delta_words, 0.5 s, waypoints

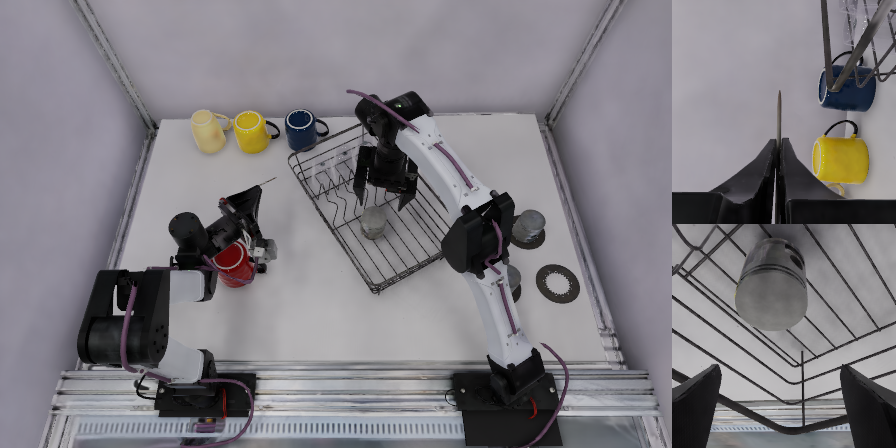R 73 798 524, -5 100 8, 98 6 -16, 76. L -191 768 533, 74 1 67, 8 99 -10, 2. Camera 954, -3 86 51, 100 3 0

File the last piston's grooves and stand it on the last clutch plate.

R left 15 down 17 near 2 tipnear 2 cw 5 tipright 1 open 1 L right 0 close 2
